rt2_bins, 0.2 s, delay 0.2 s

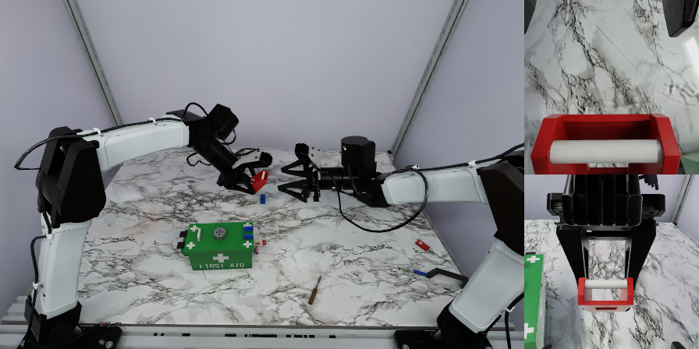R 325 -61 207, 19 96 -20, 98 -17 11, 61. L 341 22 166, -4 -66 -75, -98 18 -11, 37. Camera -175 -1 643, 76 0 -65, 1 -100 1

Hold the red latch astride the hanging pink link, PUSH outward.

0 130 134 127 128 128 126 93 128 128 128 128 127 128 255
